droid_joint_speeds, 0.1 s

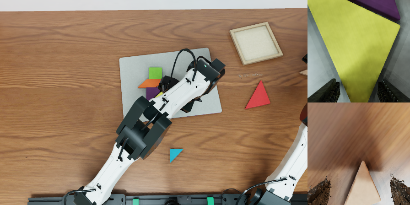R joints -28 147 130 -58 4 19, 479 -532 29, 19 -19 -96, -75 -66 -1, 51. L joints -45 142 119 -75 -17 -113, 354 -22 25, 11 31 -94, 93 -38 -2, 33. Camera 31 35 895, 34 3 -94, 0 -100 -3

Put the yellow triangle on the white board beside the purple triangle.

[0.00, 0.05, 0.05, -0.03, -0.01, 0.00, 0.41, 0.00, -0.01, -0.01, 0.00, -0.02, -0.01, 0.79]
